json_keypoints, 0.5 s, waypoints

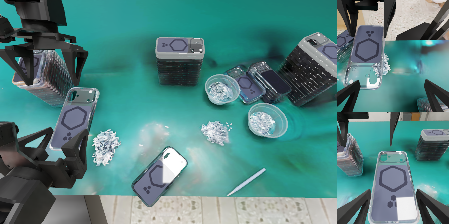R 472 76 206, 46 77 -44, 86 -51 1, 70. L 481 202 228, -35 -62 -70, -88 48 2, 99. Camera 606 -110 512, 20 40 -90, 89 -46 -1
{"right": {"points": [416.4, -16.1, 259.9, 433.5, 99.0, 206.1, 510.6, 52.8, 206.9]}, "left": {"points": [522.7, 276.1, 312.7, 429.0, 229.9, 229.0, 533.3, 173.6, 227.2]}}

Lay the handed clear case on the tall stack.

{"right": {"points": [411.6, -6.2, 257.3, 428.6, 107.8, 203.3, 501.9, 65.7, 203.7]}, "left": {"points": [539.1, 231.5, 312.0, 444.0, 186.0, 228.9, 548.6, 127.2, 228.1]}}
